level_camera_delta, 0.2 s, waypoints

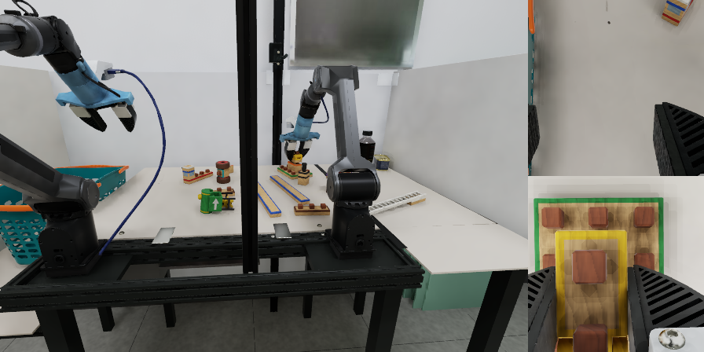R 125 246 1020, -15 92 36, 92 0 39, 31. L -387 83 681, 1 75 66, 100 -1 -1, 59. Camera 318, 0 31 95, 100 0 0

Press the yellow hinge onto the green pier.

R500503500500500500469 L500500500500500500501
